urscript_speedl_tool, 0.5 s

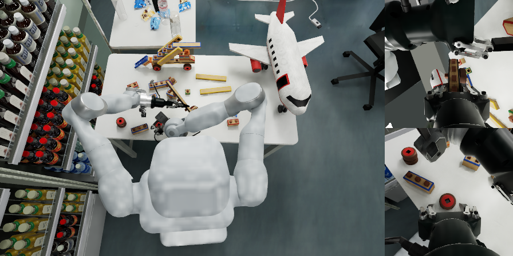R -191 1179 413, -37 87 34, 67 0 74, 68. L -36 1073 486, 98 20 -5, -17 92 35, 31. Camera 1216, -1 95 32, 100 1 0

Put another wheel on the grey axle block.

speedl(in_tool([0.001, 0.000, 0.034, 0.00, 0.00, 0.00]), a=5) # right
rq_move(61) # right
speedl(in_tool([0.000, 0.000, 0.000, 0.00, 0.00, 0.00]), a=5) # left
rq_move(255) # left
